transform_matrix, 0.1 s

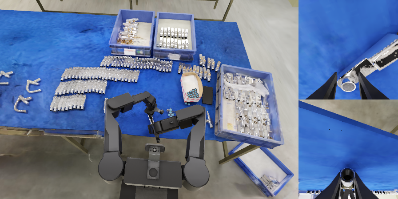R 368 8 22, 47 16 -87, -32 95 0, 20. L 473 32 28, -11 -5 -99, -92 39 9, 35. Camera -111 19 1220, 52 3 -86, 7 -100 1
right matrix: -0.821 -0.319 0.473 0.368 -0.275 0.948 0.162 0.008 -0.500 0.003 -0.866 0.022; gripper: 0.020
left matrix: -0.387 -0.915 -0.115 0.473 -0.918 0.394 -0.051 0.032 0.092 0.086 -0.992 0.028; gripper: 0.035

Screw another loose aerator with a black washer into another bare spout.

right matrix: -0.821 -0.319 0.473 0.367 -0.280 0.948 0.155 0.008 -0.498 -0.005 -0.867 0.021; gripper: 0.013
left matrix: -0.157 -0.983 -0.095 0.473 -0.987 0.159 -0.019 0.038 0.034 0.091 -0.995 0.031
